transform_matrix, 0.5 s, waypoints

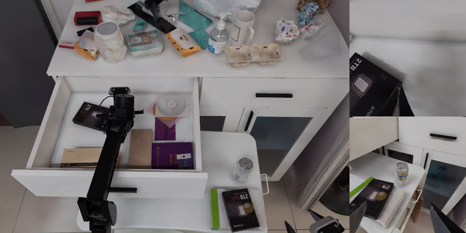R 254 -278 209, 84 48 -26, 50 -87 0, 88. L 584 374 223, 70 40 -58, 36 -91 -20, 0. Camera -33 71 1076, 58 8 -81, 13 -99 0
right matrix: 0.224 0.499 0.837 0.254 0.132 -0.866 0.482 -0.278 0.966 0.002 -0.260 0.209; gripper: 0.088
left matrix: 0.613 0.359 0.704 0.584 0.070 -0.912 0.404 0.374 0.787 -0.198 -0.584 0.223; gripper: 0.000

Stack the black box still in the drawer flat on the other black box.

right matrix: 0.222 0.500 0.837 0.254 0.133 -0.866 0.482 -0.278 0.966 0.004 -0.258 0.209
left matrix: 0.594 0.453 0.665 0.582 0.198 -0.883 0.424 0.380 0.780 -0.120 -0.614 0.190
